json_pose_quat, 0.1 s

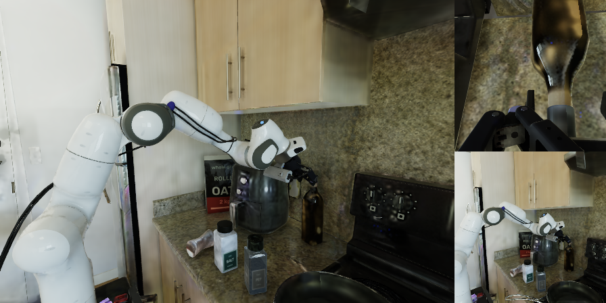R 814 -172 277, 68 -14 -72, 20 98 -1, 66. Camera 25 -647 530, 61 78 -14, 79 -62 -2
{"arm": {"position": [0.814, -0.172, 0.277], "rotation": [0.372, 0.091, 0.923, -0.039], "gripper": 0.066}}

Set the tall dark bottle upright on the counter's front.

{"arm": {"position": [0.844, -0.178, 0.265], "rotation": [0.388, 0.095, 0.916, -0.041]}}
